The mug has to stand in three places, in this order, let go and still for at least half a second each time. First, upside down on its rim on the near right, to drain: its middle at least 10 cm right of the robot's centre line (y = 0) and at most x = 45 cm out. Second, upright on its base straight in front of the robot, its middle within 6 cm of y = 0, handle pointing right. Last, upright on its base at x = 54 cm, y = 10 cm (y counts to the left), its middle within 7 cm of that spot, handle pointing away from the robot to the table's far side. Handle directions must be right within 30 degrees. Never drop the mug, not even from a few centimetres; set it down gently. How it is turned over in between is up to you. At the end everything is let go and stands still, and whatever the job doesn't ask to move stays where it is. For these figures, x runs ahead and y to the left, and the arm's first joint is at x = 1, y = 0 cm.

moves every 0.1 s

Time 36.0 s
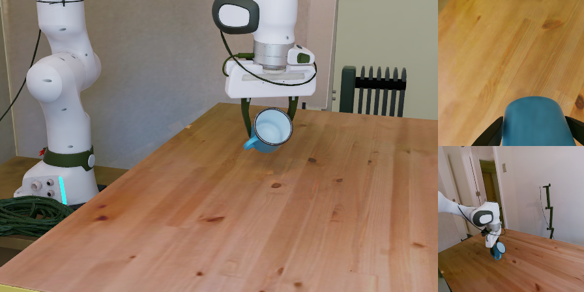C518 R525602579497599510598501521082e421495611

R498490507476484492490
R498490507476484491490
R498492507477484490490
R498492507477484490490
R498494507478484489490
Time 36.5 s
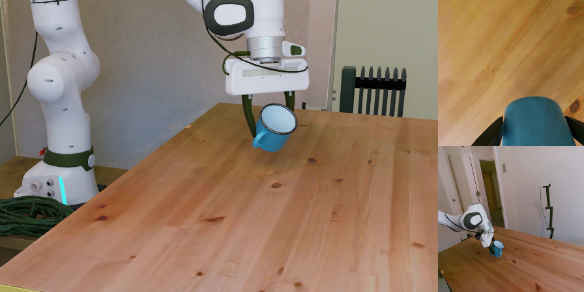C518 R527602582507598482592501540082e414494615

R499494507478484488490
R499496506479484486490
R499496505480484485490
R498498504481485485490
R498498503481485484490
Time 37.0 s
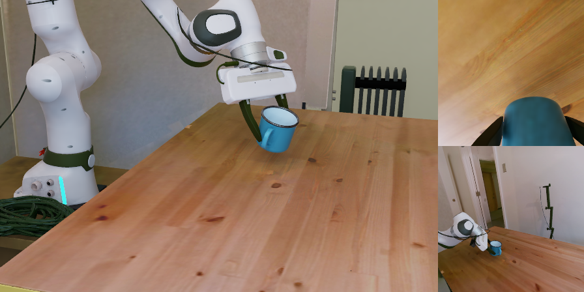C518 R530605585529586459580501560082e410493617

R498499503483486484490
R499500503484486485490
R499501501487489487490
R501502500489491488490
R503504500492493490490
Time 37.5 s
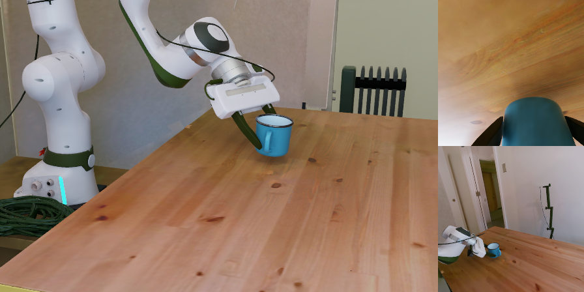C518 R529610586549572451570502572082e410493619

R505506499495495492490
R506503498497497494490
R506502497498499496490
R507499496498499496490
R508496495498500496490
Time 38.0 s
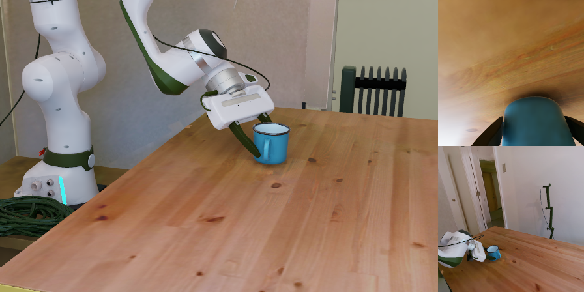C518 R528615587553570451567501574082e413493618

R509495494498500497490
R509496494498500497490
R508497494498500497490
R508498494498500497490
R507499494498500498490
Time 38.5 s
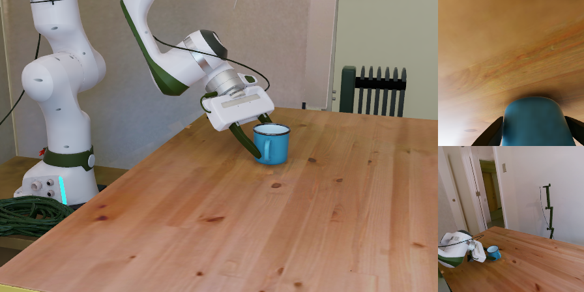C518 R528615587554569452567500574082e414493617

R507500494
R507501495
R507503495
R506503495
R506503495
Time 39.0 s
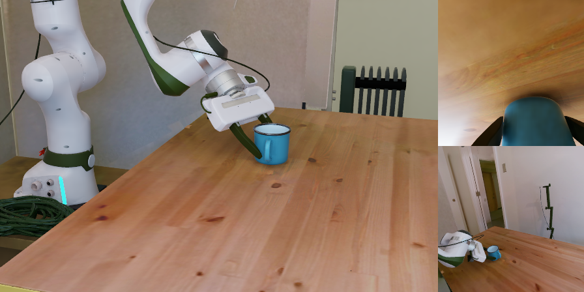C518 R529615587555568452566500575082e414493617

R506503495
R506503495
R506503495
R505503495
R505503495
R503502496
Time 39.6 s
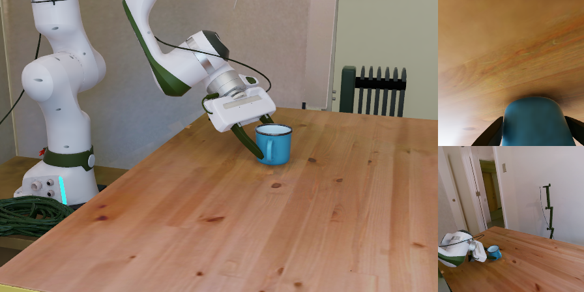C518 R530615587555567451566500575082e415494617

R502502497
R501502497
R500502498
R500502498
R500501498500500500514
R500500499
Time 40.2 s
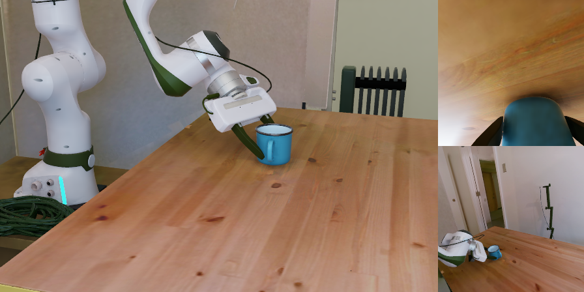C518 R530616587555568451567500575083e415494617

hold
R501497499
R497488500
R493482501
R486474506
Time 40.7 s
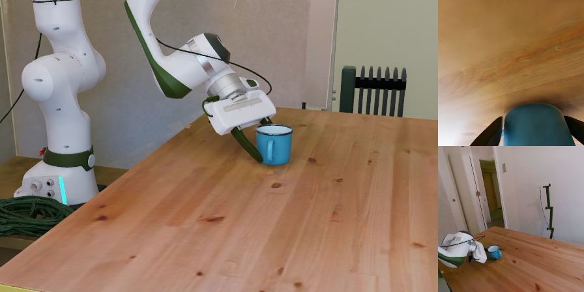C518 R530617587554568451567500574084e415494617

R479468512
R474463520499503499500
R472459525498506499500
R475459529498513499500
R478460529496518500500
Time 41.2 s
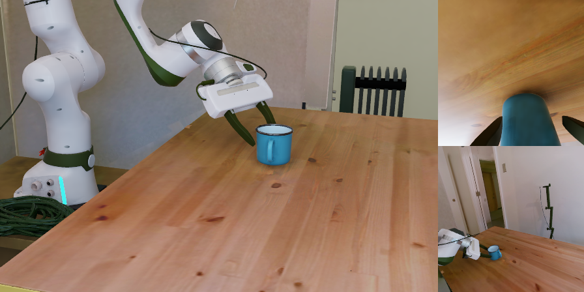C518 R525608594550569447574498567084e405493622

R483466526496522500500
R488472523497523501500
R496480515498524501500
R505486509499524501500
R512493506500525501500
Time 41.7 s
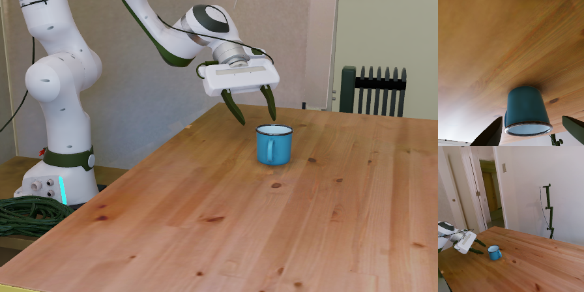C518 R522599601532566432591499542084e404493626

R515499505501526502500
R517502506502527502500
R518503507502527502500
R519503507502527501500
R518502507502527501500
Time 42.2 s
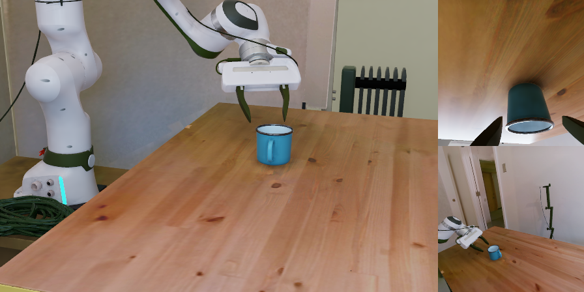C518 R527599601508566425599499510084e422495622

R518502507502527501500
R517501506501527502500
R517500506501527502500
R517500505502528502500
R514505500502527502500
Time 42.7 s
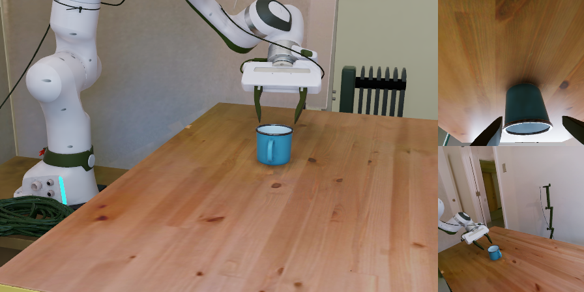C518 R533600600484566427597499477084e440503618

R511508495502525502500
R507508494501520502500
R503508495501517502500
R500505498501514501500
R499501500501512501500
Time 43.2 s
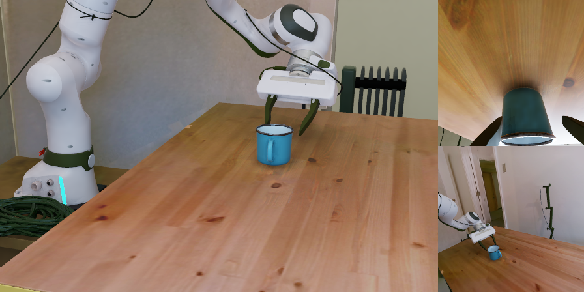C518 R535605595467567433589499455084e452510615

R498499501501510501500
R497498501501509501500
R496498501501508501500
R496499500501507501500
R496497502501505501500
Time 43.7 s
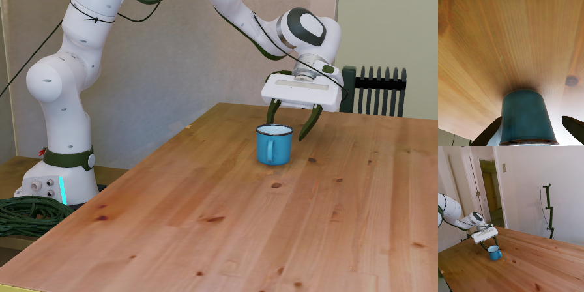C518 R535607593461567437585499447084e455513613

R496495504501504501500
R496493506
R496492506
R496492506
R496493506
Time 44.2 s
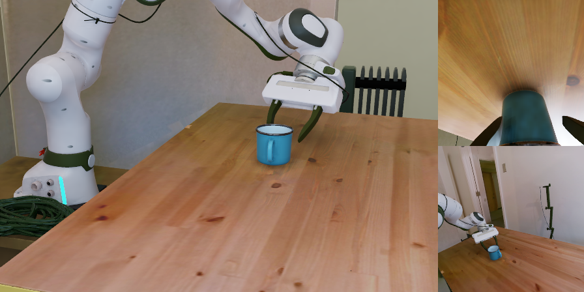C518 R535607593459567438583499444084e456514613

R497493505
R498494504
R498495501
R498497499
R498498498
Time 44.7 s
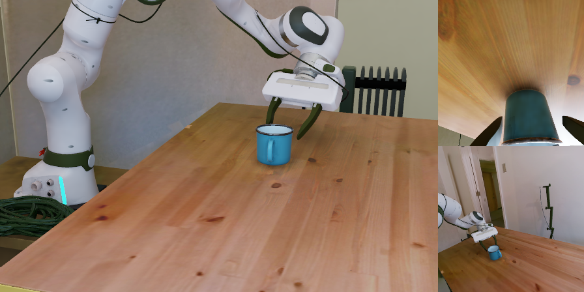C518 R535606594458567439582500443084e456514614

R498498498
R499498499
hold
hold
hold
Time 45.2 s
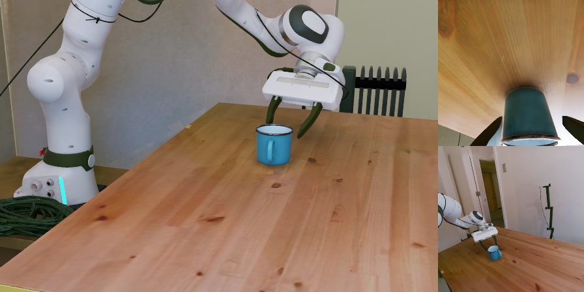C518 R535605594458567439583500444084e456513614

R498501500
R498501500
hold
hold
hold
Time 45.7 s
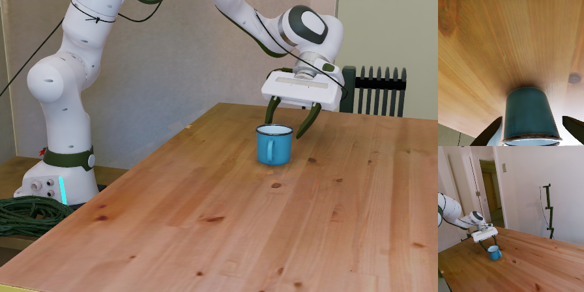C518 R534606594458567439583501444084e456513614

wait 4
R499507495
R496513490
R492520483
R489524477
R488523478
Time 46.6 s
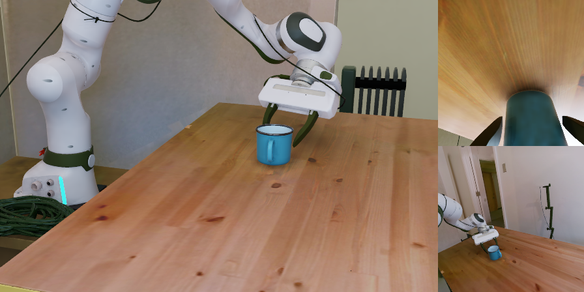C518 R531611590457567439583502444084e455513613

R489519480
R493513485
R496508489498499498500
R499504493498499498500
R501502495498499498500
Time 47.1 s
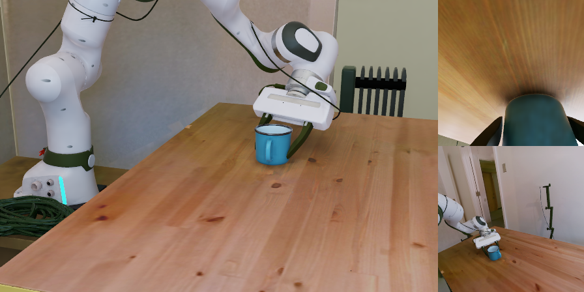C518 R528615586456567440583503444084e454512611

R503501496498499498500
R503501496498499497500
R503501496498499497500
R503501496498499498500
R502500497
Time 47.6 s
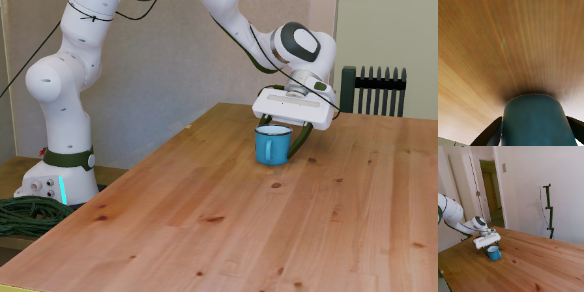C518 R528615585458567439583501444084e454512611

R502500498
R502500500500500499482
R501500500500500499482
R501500501500500500486
R500500501500500500486
R500500501500500500486
R501491501500499500490
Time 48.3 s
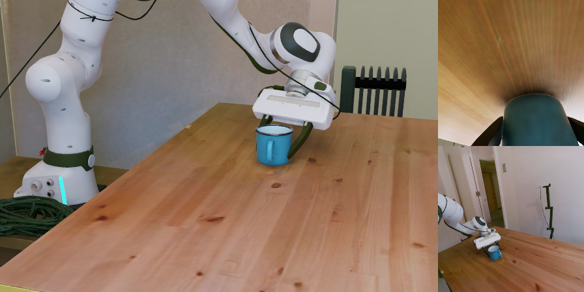C518 R529615585459567438583500445082e453512611

R501481502500497500490
R502478503500492500490
R501476504500487501490
R501479506500480502490
R500482507500476502490
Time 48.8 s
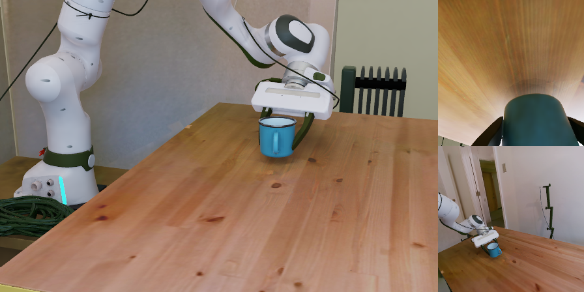C518 R531610587468567433589499455082e449508613

R499484509500473502490
R499485510500472502490
R498486510500472503490
R499486510499472503490
R500487510499472503490
